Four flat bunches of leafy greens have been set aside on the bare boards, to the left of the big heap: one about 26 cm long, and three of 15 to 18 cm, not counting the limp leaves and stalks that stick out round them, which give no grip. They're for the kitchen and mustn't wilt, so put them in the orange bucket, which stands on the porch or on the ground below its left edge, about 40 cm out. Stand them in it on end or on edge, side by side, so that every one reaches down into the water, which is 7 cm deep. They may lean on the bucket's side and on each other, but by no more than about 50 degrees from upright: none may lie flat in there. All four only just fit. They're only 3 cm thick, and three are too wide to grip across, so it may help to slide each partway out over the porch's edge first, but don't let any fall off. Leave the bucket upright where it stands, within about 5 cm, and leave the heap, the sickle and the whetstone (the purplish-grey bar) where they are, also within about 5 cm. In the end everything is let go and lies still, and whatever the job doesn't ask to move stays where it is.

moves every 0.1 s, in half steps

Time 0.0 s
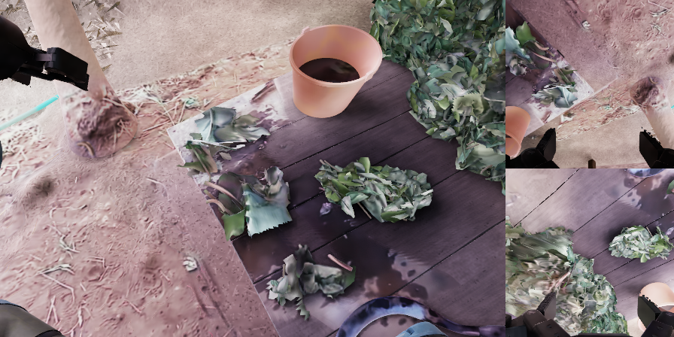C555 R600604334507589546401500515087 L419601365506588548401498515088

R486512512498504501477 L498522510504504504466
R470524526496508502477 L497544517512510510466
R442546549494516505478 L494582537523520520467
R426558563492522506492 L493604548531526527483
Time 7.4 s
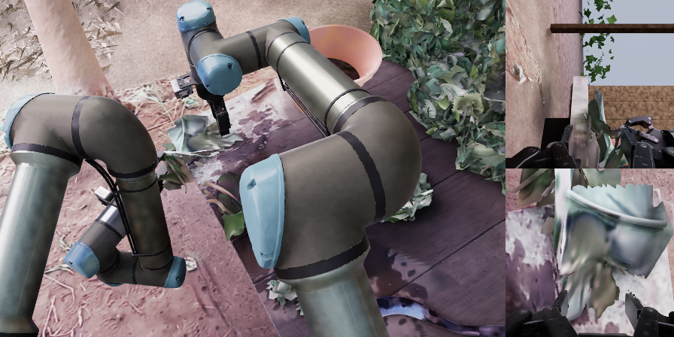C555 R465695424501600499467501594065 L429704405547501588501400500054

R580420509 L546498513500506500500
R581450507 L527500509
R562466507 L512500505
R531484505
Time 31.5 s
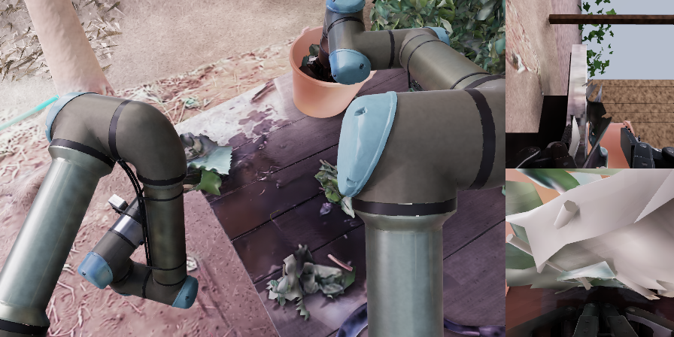C555 R535697455499597524594510467000 L438703398549500587500400500053

R496490491
R497482481
R497456472
R499440471497500499500
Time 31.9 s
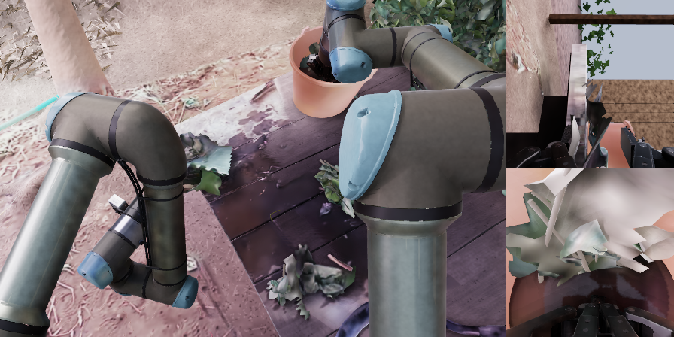C555 R535692452499597524594510467000 L438703398549500587500400500053

R501416470495500498500
R503408474492500497500
R503394479495500498500
R503394479492500497500
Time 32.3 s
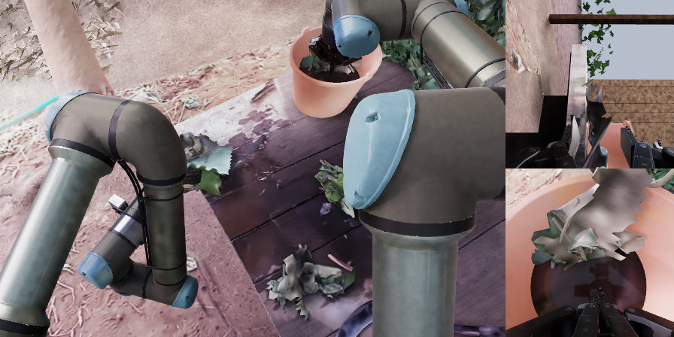C555 R536675447500598520594507466000 L438703398549500587500400500053

R502396477494500496500
R503400479494500496500
R500424482495500498500
R501442488
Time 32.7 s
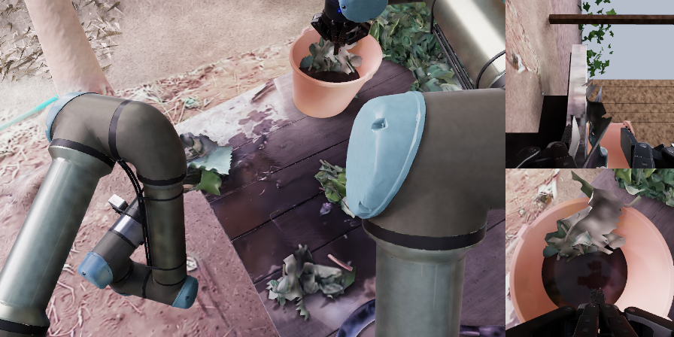C555 R537659444502599516594504466000 L438703398549500587500400500053

R500472496
R499488498
hold
hold
hold
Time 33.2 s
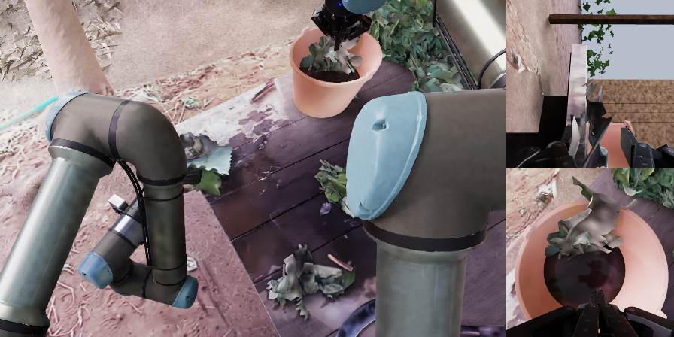C555 R537656443502599516594504466000 L438703398549500587500400500053

R513500482499488498540 L500500500500500500460
R525500465498474496540 L500500500500500500460
R551498432497450495540 L500500500500500500460
R565496414496434496540 L500500500500500500464
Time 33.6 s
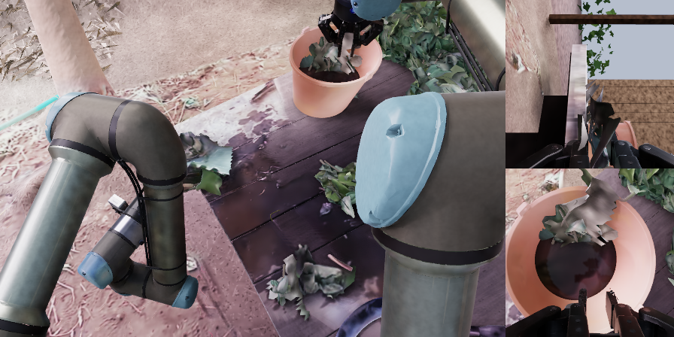C555 R543656435501599514599501486029 L438703398549500587500400500016

R585496396495418494540 L500500500500500500480
R590496393495414494534 L500500500500500500490
R593510389495410494522 L501478502500500500494
R588520389495412494509 L501456502500500500494
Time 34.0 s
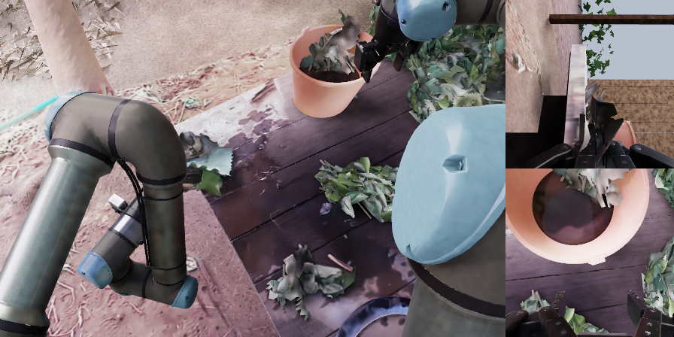C555 R559657415498599510592498539069 L438702398549500587500400500007

R585540391495410494500 L507410505500500500494
R583550392495412494500 L512384507
R578570397495412494500 L521358512498500501494
R576582400495414494500 L523354515
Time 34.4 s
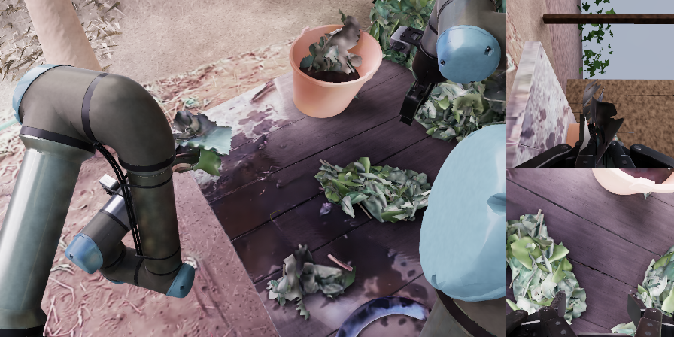C555 R573667396498600505556497583069 L441681399549501587501400501007

R567598406496418496500 L532354520490498503494
R562604409496424496500 L537358522487498504494
R551604423496434496500 L547366523479496506494
R548598434496442496500 L550372529475496508494
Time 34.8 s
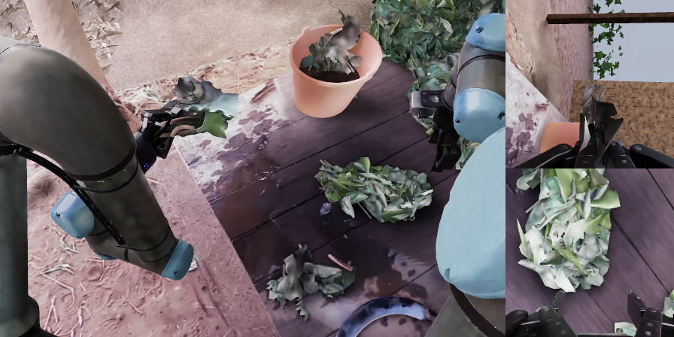C555 R584685380499600501513499599069 L448656404547512587504401512007

R536576455496458497500 L555392531470496508494
R526558467497468499500 L554406532470496508494
R513528485499484498500 L558422532470496508494
R505514493500494500500 L558426532470496511494
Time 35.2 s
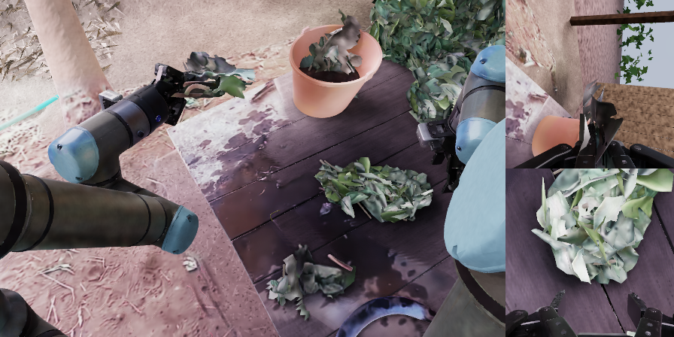C555 R588694375500600500494500600069 L458640410543532584509405531007

L567432536465496511494
L571436541463494511494
L586442547457492512494
L592448550453492514494
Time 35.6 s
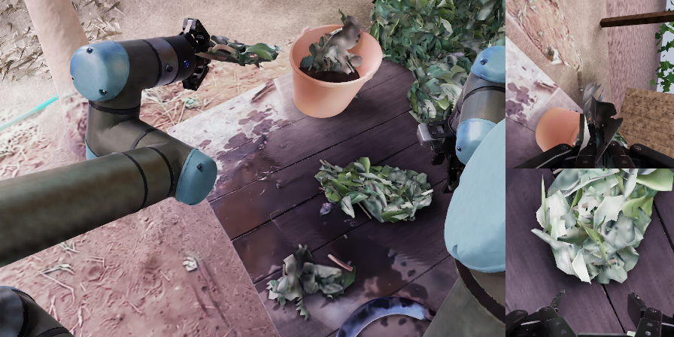C555 R588694375500600500495500600069 L472630418537556575515417555007

L604456558447492515494
L611464561444492517494
L623482568440492519494
L629492570440492519494
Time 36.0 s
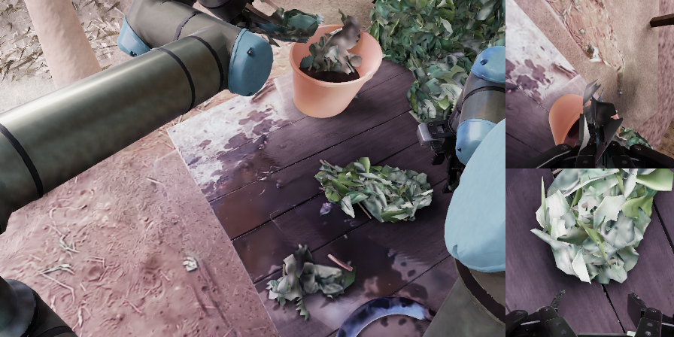C555 R588694375500600500495500600069 L492624429526582551519444581007

L631512571442492518494
L630522569446492518494
L619534564455494513494
L608536560463494511494
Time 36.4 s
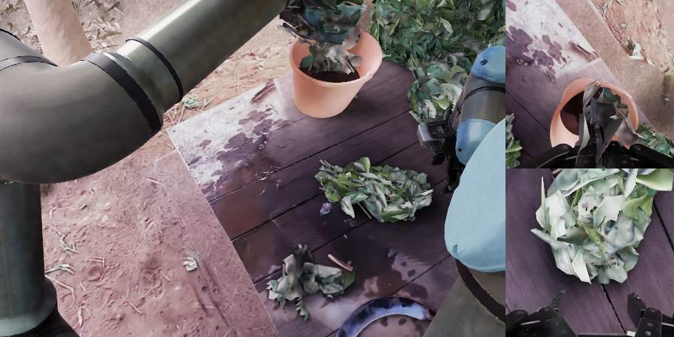C555 R588695375500600500495500600069 L515628442515596522519475595007

L577534542475496508494
L556526528483498506494
L525516510492500502494
L513506503
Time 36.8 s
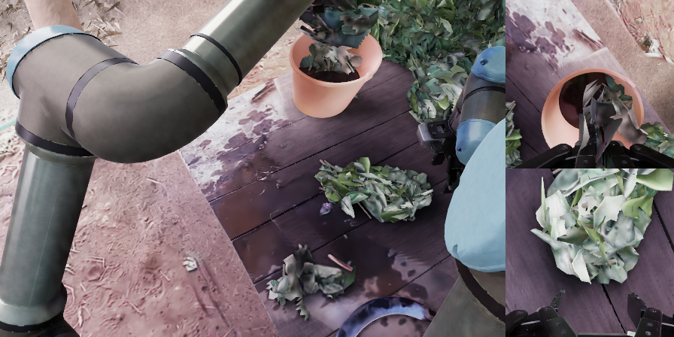C555 R588695375500600500495500600069 L524633447511599512518486597007

L502500499
L500498500
L500494500
hold
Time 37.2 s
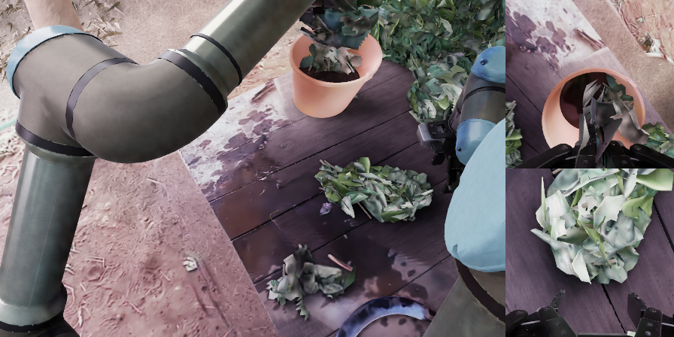C555 R588695375500600500495500600069 L524633446511599512518486597007

hold
hold
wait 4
L496522493498498505494
L494544483496498511494
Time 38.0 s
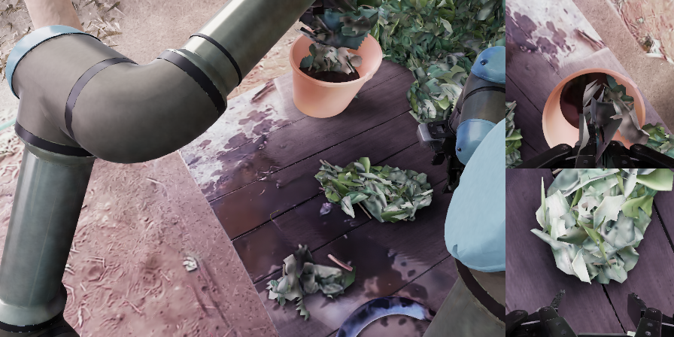C555 R588695375500600500495500600069 L524635446510599512518487598007

L494578487492500511494
L499594498490502507494
L503610510490500503494
L501614511490500503494
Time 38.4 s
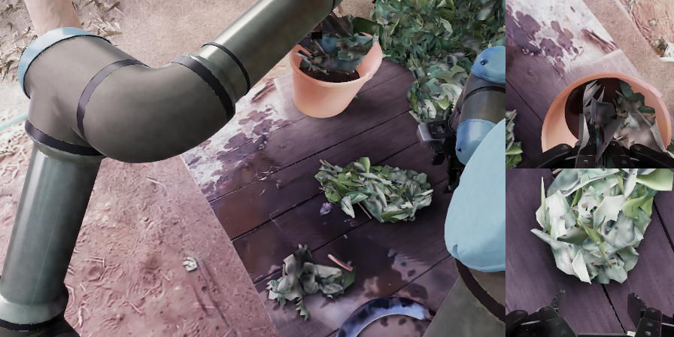C555 R588695375500600500495500600069 L524651445506600507518492598007

L499610507494500501494
L498606505
L498590501
L499576503
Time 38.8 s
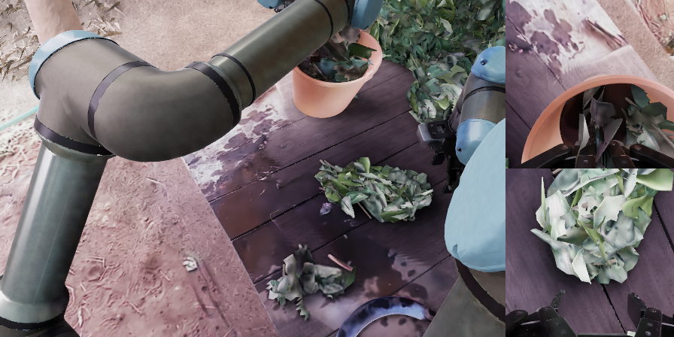C555 R588695375500600500495500600069 L524667446506600505518494598007

L498558501
L498552501
L498540505
L500536509
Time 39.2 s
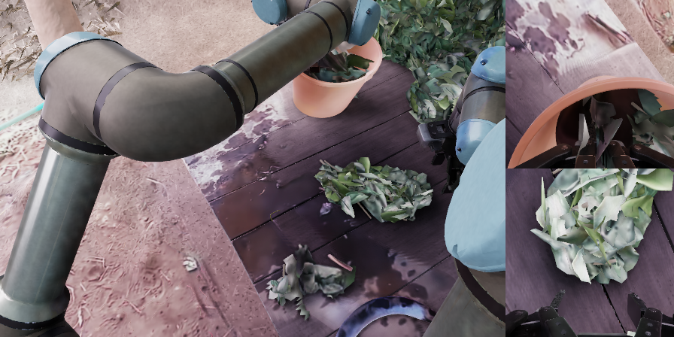C555 R588695375500600500495500600069 L524675447506600505518494598007

L502524517
L503512523
L502506526
L501506524
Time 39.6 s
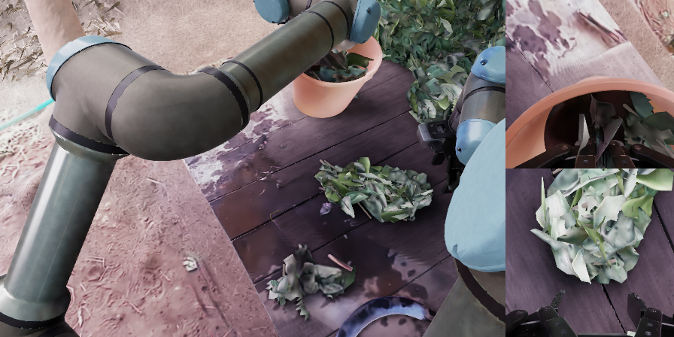C555 R588695375500600500495500600069 L525677451506600505518494598007

L501508515
L499506507
L497506499
L497506499
L497506499
L498504501
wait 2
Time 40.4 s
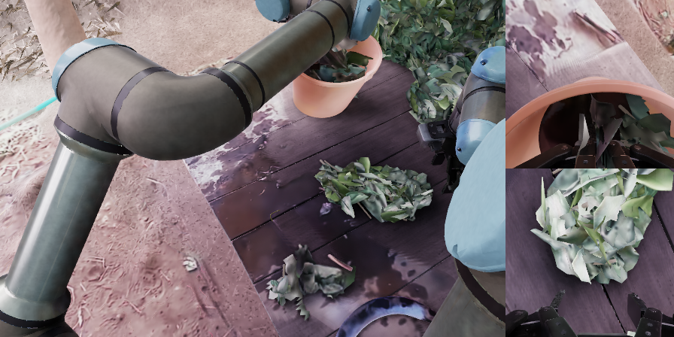C555 R588695375500600500495500600069 L525677452506600505518495598007

hold
hold
R499502489500512500500 L501502506498500501520
R498504479500526500500 L503502514498500501520
R499512467500544500500 L505500524500500500520
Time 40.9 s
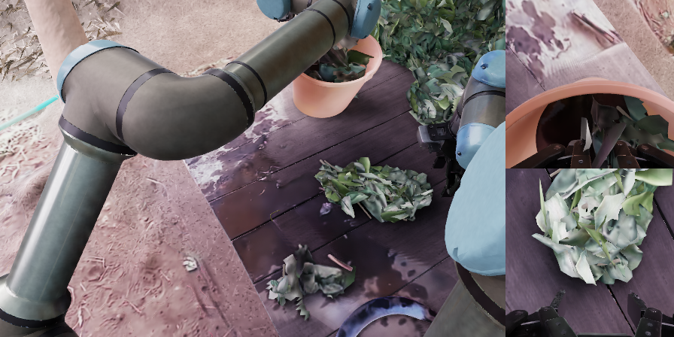C555 R588695372500600500505500600069 L525678454505600504518495598023

R498518465500550500500 L507498528500500500508
R500540473500538500500 L504498522
R500556487502520499500 L503498514
R489554501 L501476506
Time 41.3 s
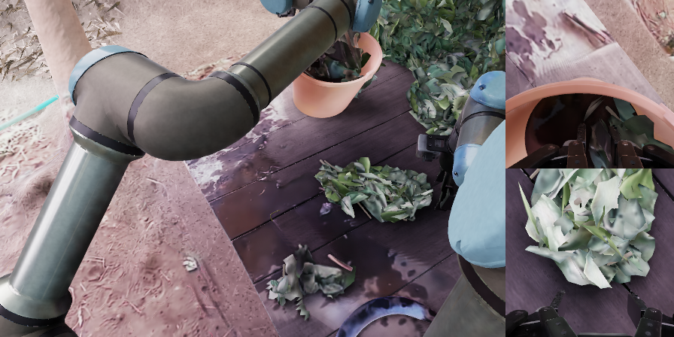C555 R588703368500600500526500597069 L525677457505600504518496598027

R476540505 L502452504
R458518510 L496418497504500498500
R450508511 L492400493505500497500
R435500503500510500500 L463386480520502495500
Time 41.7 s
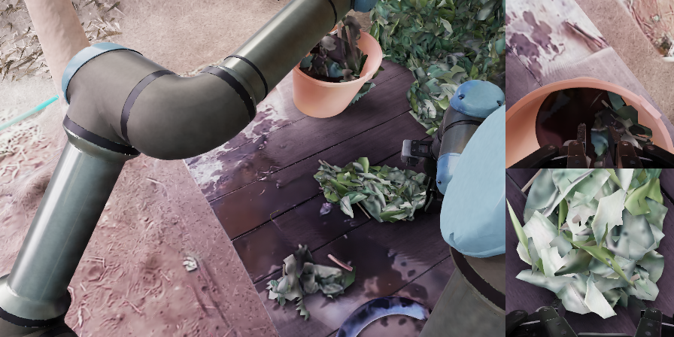C555 R581707369500600500527500596069 L524664457506600506518493598027

R425500497500520500500 L438388470530504492500
R411500495500526500500 L402404450541504489500
R403500503500522500500 L385418443544504485500
R402500515500516500500 L366446432547504486500
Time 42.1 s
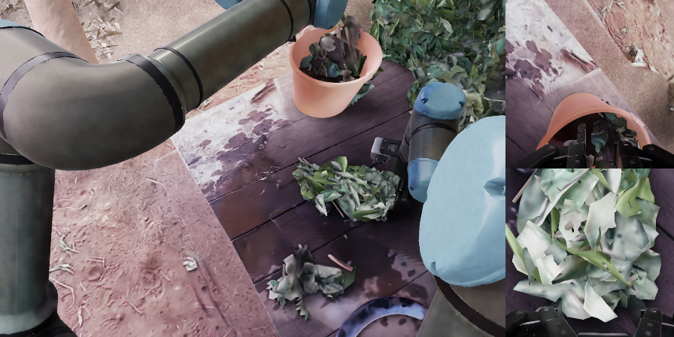C555 R565707369500600500540500592069 L507648448513595529520468593027

R404500523498512501500 L364458433547506486500
R408500530498508501500 L363478431545506487500
R408500534498506501500 L361486431545506487500
R410500540 L361500431545504487500
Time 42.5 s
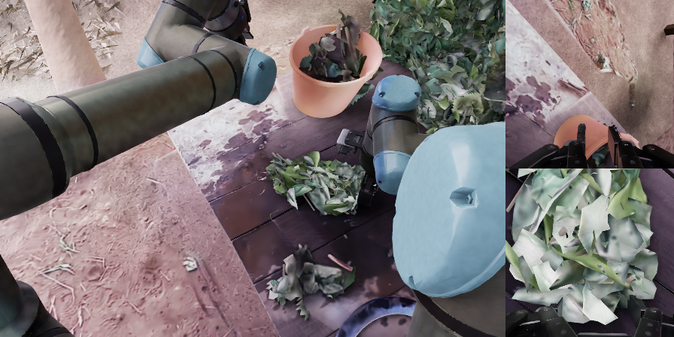C555 R549706375500600500545500589069 L481645435522581554519442579027

R412500543500498500500 L361508431547504486500
R417502548500494500500 L364522433545504487500
R418502552500490500500 L366530432545504487500
R420502555500486500500 L376538439541504489500
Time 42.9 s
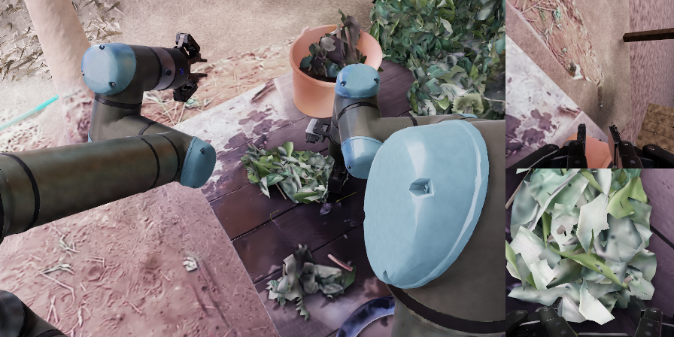C555 R534707384500600500542500591069 L456650423530560574515421559027

R421500557500482500500 L383542440539504488500
R426500561500476500500 L390556445537504489500
R428498567500470500500 L392564444537504489500
R432500569500462500500 L402570450536504491500
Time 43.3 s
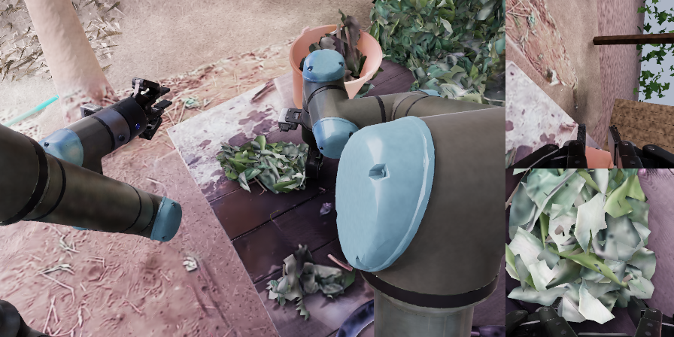C555 R521707396500600500527500596069 L436660413536539585510408538027

R434500570500458500500 L413568456531504491500
R437500571499454498500 L422578460530504492500
R436500574499450498500 L426588459530504492500
R435500572500446500500 L434604466530504492500
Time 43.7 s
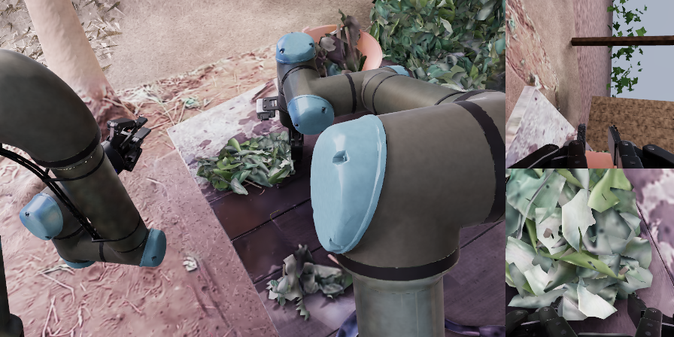C555 R510707409500600500498500600069 L422675405539519590505402519027

R436500569500444500500 L442612473527502491500
R440500559498448501500 L456620479523502493500
R443500551500454500500 L467622478521502494500
R450500538500460500500 L479598486518502496500
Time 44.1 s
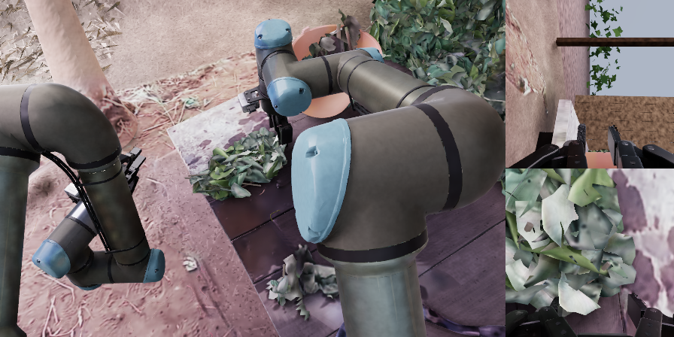C555 R499707420500600500467500594069 L414696401541504591501400504027

R451500531500464500500 L487572491512502496500
R461500524499470498500 L494530496
R463500520500476500500 L496512497
R478500511500486500500
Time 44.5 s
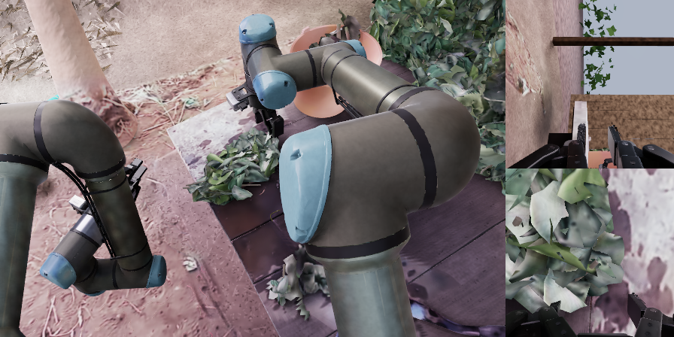C555 R492707425500600500450500587069 L412703400542501591500400501027

R488500504500494500500
hold
hold
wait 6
R514484502500504500516 L501500502500500500527
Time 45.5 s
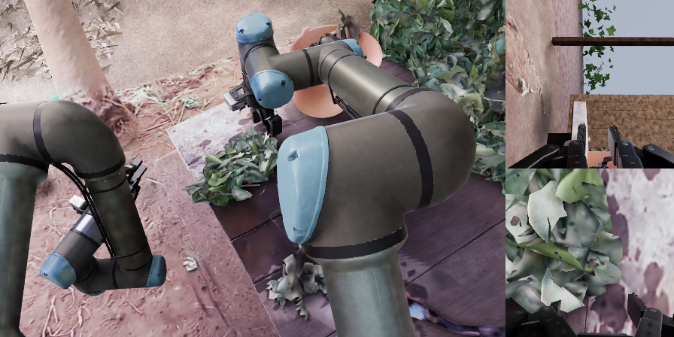C555 R492707425500600500449500586069 L412703400542500591500400500027

R529470505500508500516 L501500502500500500527
R546452480500530500516 L500500500500500500526
R552448452500552500500 L502500499500500500513
R548460412500576500500
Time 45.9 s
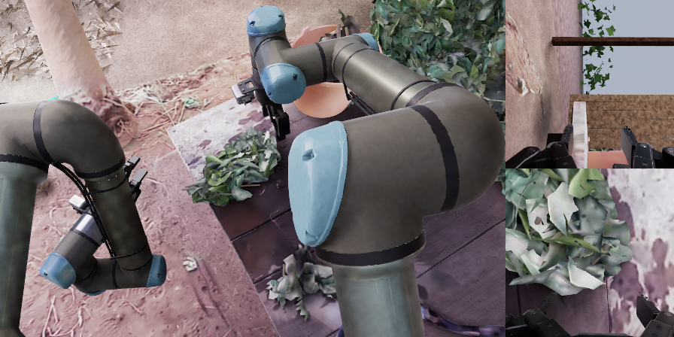C555 R499700419501600499469501595085 L412703401542500591500400500054

R540476396501586502500
R526498387501586502500 L500500500
R518506393501582502500
R506528421502560499500
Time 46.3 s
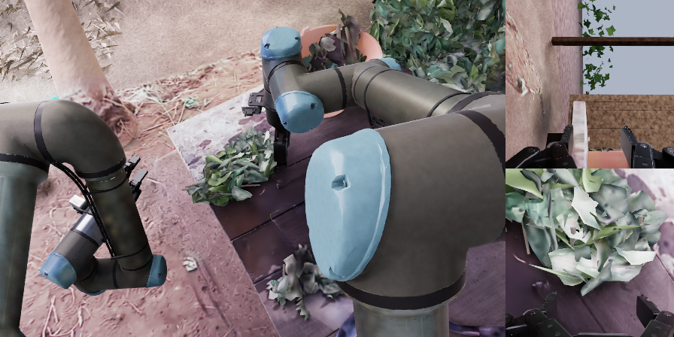C555 R504700400500600499521501598085 L413703401542500591500400500054

R497546444502542499500
R484550477502518499500 L500498500
R476544492500510500500
R459524511
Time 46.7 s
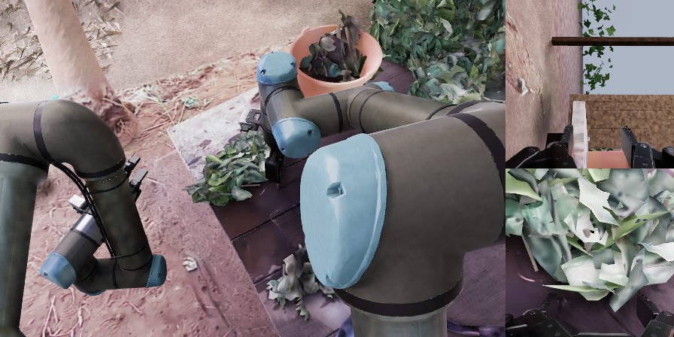C555 R501707395500600500535500594085 L413702400542500591500400500054

R448508521
R438500528
R436500529
R438500528
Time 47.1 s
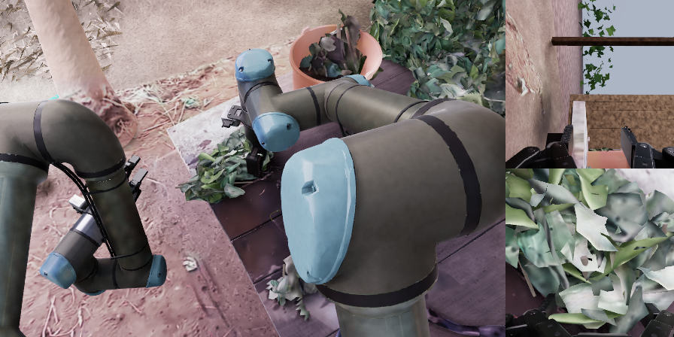C555 R490708400500600500535500594085 L413702400542500591500400500054

R442500527
R453500521 L517500494
R462500519 L537502489500502500500
R480500510 L564504480500506500500
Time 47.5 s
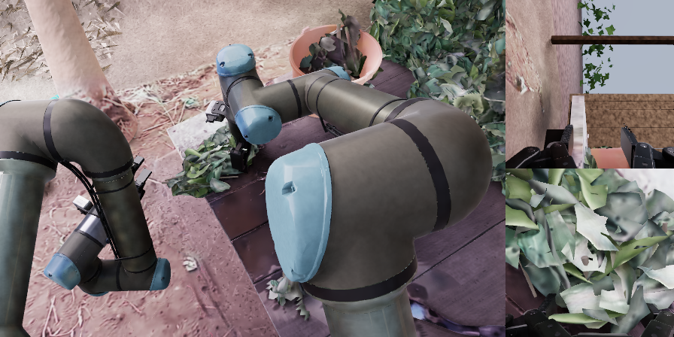C555 R482708404500600500535500594085 L417702399542500591500400500054

R491500504 L574504474500506500500
R511480495 L578504473500506500500
R521462492 L570502474500506500500
R531426491 L564504477500508500500
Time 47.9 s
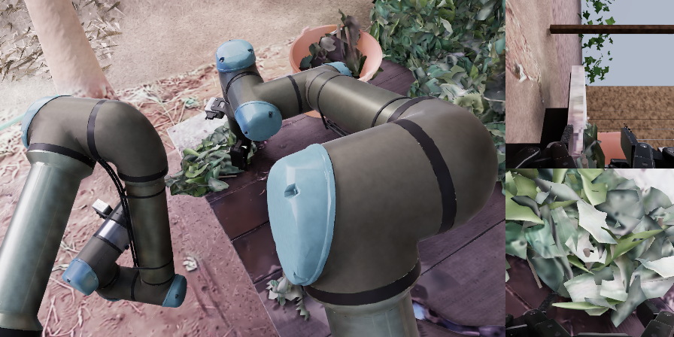C555 R483704403500600500535500594085 L430702395546500589500400500054

R534406497 L564502477500506500500
R558408509 L556504481500506500500
R581426520 L547502483
R582454522 L524502490
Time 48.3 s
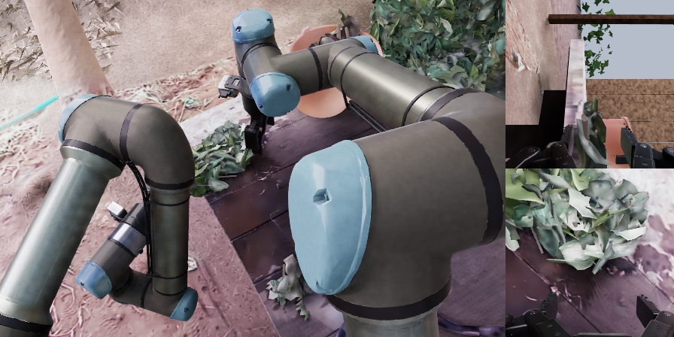C555 R494689405500600500535500594085 L440702392549499587500400499054

R564470513 L513502494
R532488506
R515494504
hold
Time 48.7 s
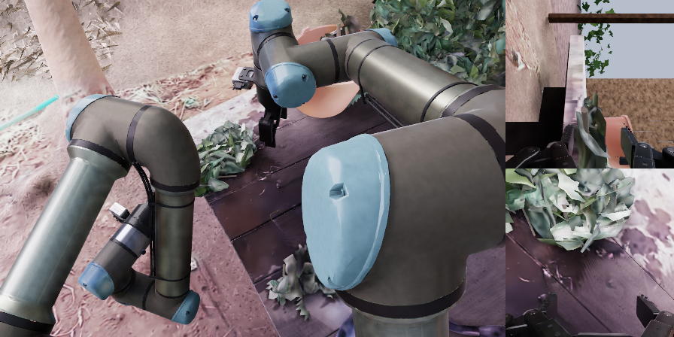C555 R500687406500600500535500594085 L440702392549500587500400499054

hold
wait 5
R505494478500506500469 L498500501500500500460
R508490458500510500469 L498500501500500500460
R515482417500520500469 L500500500500500500460
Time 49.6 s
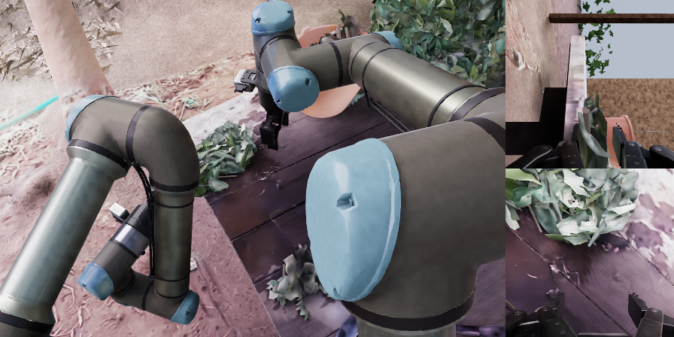C555 R501686401500600500539500592063 L440703392549500587500400500029

R517478395500526500484 L500498500500500500464
R520472369500532500500 L500498500500500500479
R519472363501534502500 L500498500500500500489
R520472356501534502500 L501474502498500501492
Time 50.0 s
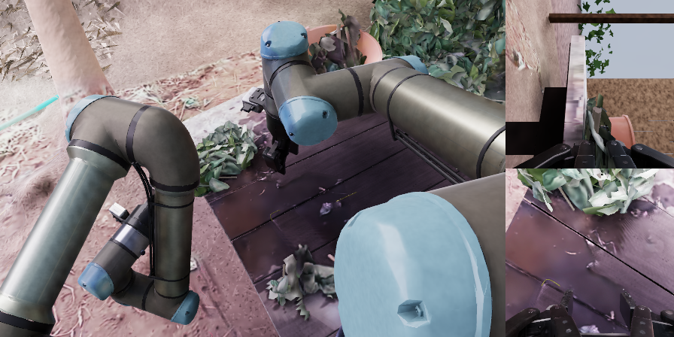C555 R505681378500600499556500583054 L440702392549500587500400500009

R522474355500536500500 L503452501498500501492
R522486355500536500500 L509408505494500501492
R524498354502538499500 L513384509492498502492
R524516354502538499500 L523360515485498505492
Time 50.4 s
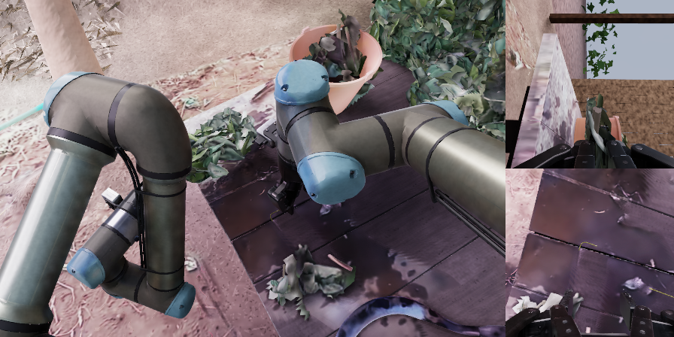C555 R510679351500600500574500567054 L442686393548505587501400504009

R522524355502538499500 L529358517483496506492
R522540360500538500500 L532368520479496508492
R523550361500538500500 L532384520479496508492
R522556378500536500500 L535396521478496509492
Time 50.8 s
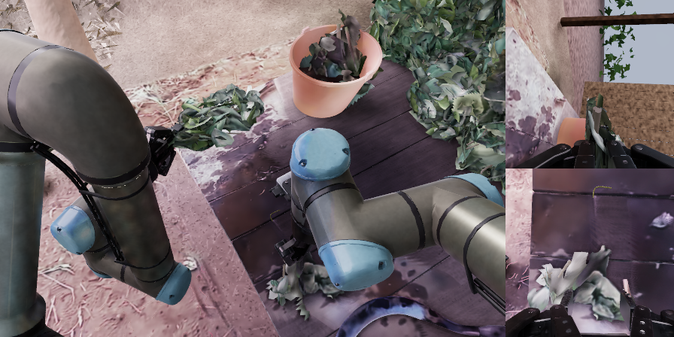C555 R514686325500600500588500547054 L447663397545519587506402518009

R519556390500532500500 L538396519475494508492
R513544422500524500500 L543402523475494508492
R508534440500518500500 L544406525475494508492
R502516472500508500500 L546412526474496511492
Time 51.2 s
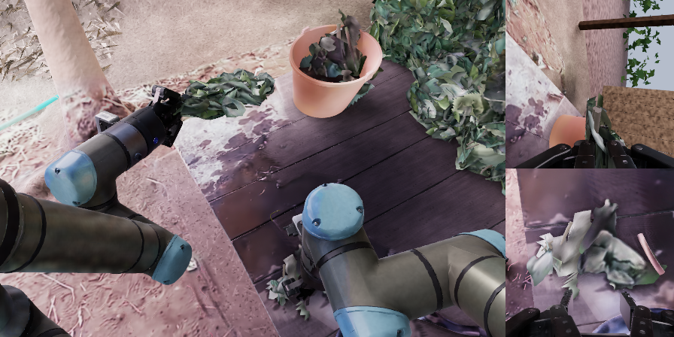C555 R516693312500600500594500534054 L455646401541535584511407534009

R501508488 L546412524474494511492
L553414530471494510492
L557416534470492511492
L563418538466494512492
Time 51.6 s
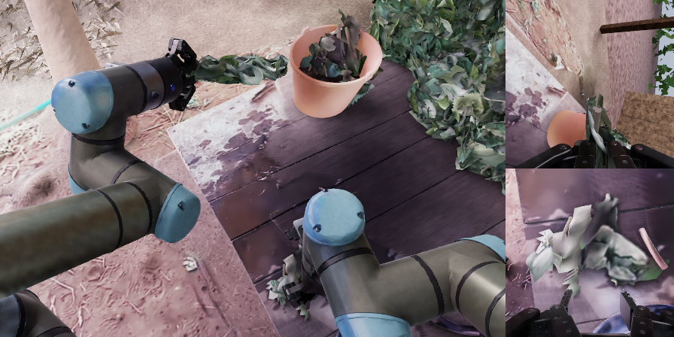C555 R516694311500600499594500533054 L465631407534554577515416552009

L565420537466494512492
L578418544460492513492
L589416550456490515492
L605422559449488519492
